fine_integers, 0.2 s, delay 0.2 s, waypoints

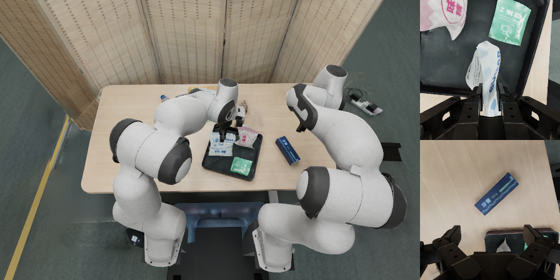R 451 -347 270, 0 2 -100, -96 28 1, 85. L 415 0 162, -20 1 -98, -98 2 20, 17. Camera -147 50 1190, 47 1 -88, 4 -100 1
45135,-34729,26951,-18775,24993,297,8493,41542,3,16157,21002,-21395,-2283,1720

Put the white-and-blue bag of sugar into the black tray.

44819,-35335,27430,-18963,25093,-49,8472,41733,-791,15780,20960,-21211,-2165,74
